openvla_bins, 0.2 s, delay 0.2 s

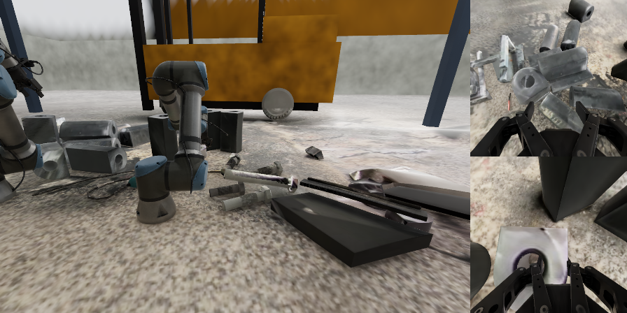R -225 -46 1532, -5 77 64, 99 -3 12, 48. L -1091 -327 1192, 5 67 74, 99 6 -12, 88. Camera 509, 1 -94 -33

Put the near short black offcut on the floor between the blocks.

128 128 128 128 128 128 209 128 128 128 128 128 128 255
